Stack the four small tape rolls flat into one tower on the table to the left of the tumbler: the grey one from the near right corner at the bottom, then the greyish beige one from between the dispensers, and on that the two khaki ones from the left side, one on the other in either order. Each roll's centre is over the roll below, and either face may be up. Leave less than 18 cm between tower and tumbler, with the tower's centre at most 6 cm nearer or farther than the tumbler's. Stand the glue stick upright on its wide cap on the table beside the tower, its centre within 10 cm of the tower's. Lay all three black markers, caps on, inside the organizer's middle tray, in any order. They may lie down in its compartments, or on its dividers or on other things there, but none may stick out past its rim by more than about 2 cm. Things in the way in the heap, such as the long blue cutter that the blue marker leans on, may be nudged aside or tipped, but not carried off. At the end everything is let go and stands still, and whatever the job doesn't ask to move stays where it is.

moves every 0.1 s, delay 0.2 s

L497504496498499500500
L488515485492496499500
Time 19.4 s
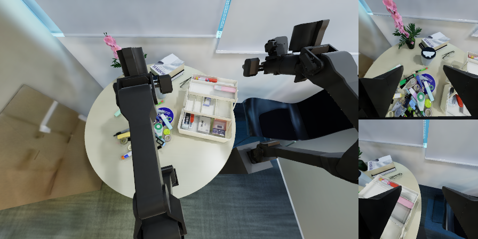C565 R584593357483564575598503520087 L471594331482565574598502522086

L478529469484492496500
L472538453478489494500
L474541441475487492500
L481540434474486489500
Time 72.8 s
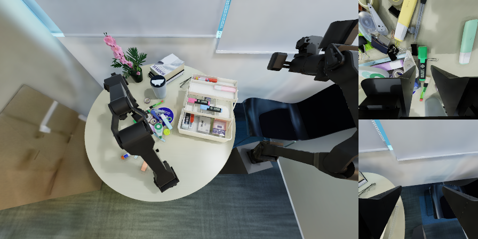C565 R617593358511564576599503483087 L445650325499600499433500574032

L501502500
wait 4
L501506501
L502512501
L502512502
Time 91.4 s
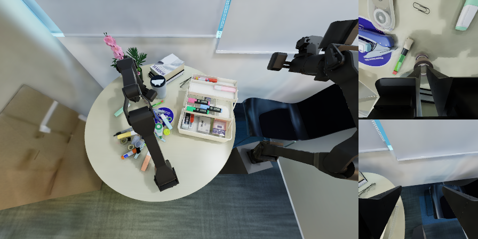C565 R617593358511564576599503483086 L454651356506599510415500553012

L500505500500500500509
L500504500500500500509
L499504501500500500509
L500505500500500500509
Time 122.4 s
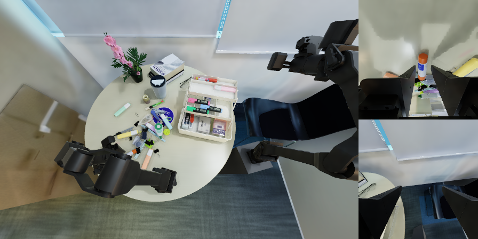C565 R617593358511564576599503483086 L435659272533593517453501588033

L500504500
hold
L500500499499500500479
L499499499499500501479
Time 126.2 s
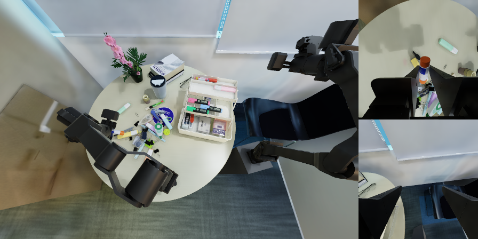C565 R617593358511564576599503483086 L422637300478591536532472591018

L500490511502506507500
L500497502
hold
hold
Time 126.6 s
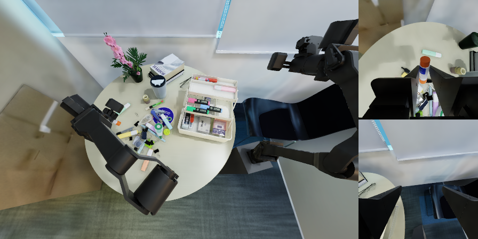C565 R617593358511564576599503483086 L421629310467582546553475581018

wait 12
L500501501
L500503505500501502500
L498505510501502504500
L498508515502504506500
L499510519502506507500
L500511522502507509500
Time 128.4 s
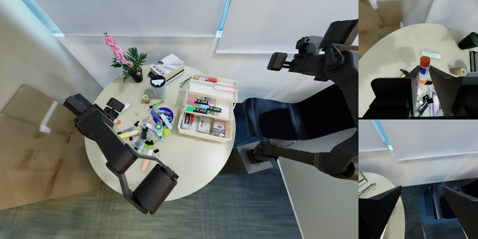C565 R617593358511564576599503483086 L420630312465580548555476580018

L502511526503508510500
L503511527504508511500
L506511528505508512500
L508511527505508512500
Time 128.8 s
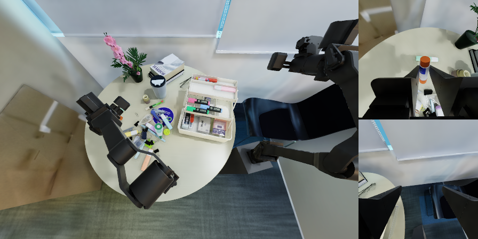C565 R617593358511564576599503483086 L420634321460573555566481573018

L511509526506509512500
L514508524506509512500
L516506523506508512500
L518505521506508511500
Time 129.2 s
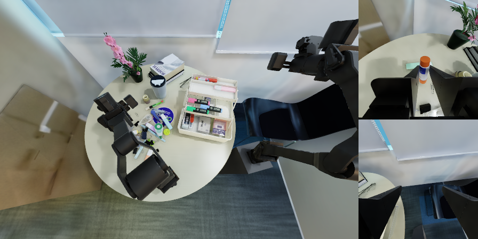C565 R617593358511564576599503483086 L424638332456561566577487563018

L518503517506507510500
L519503514506506509500
L518501512506505509500
L515501508505504507500
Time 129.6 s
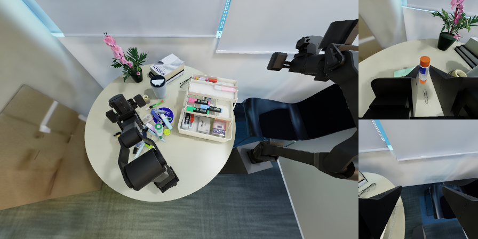C565 R617593358511564576599503483086 L431639340456548576584494553018

L512500506504504506500
L510500504503503504500
L507501502501502502500
L503501501
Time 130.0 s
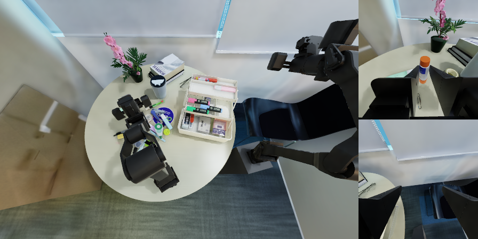C565 R617593358511564576599503483086 L437639343456538581588499548018

hold
hold
hold
hold
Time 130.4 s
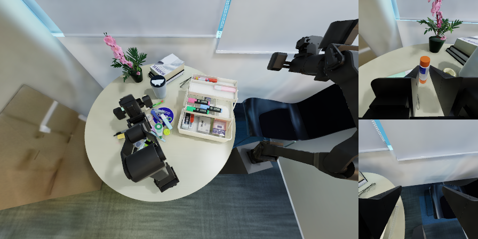C565 R617593358511564576599503483086 L438639344457537582588500547018

hold
L500507500
L499512500
L500514500
L500514500
L500515500
L499514501
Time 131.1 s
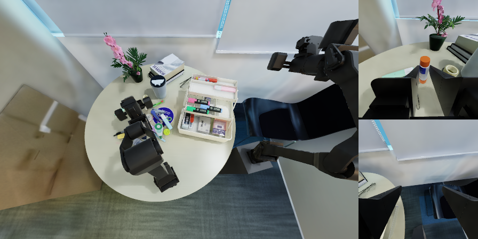C565 R617593358511564576599503483086 L438643344457537582588500547018

L500512501
L500507500
L500505500
L500503500
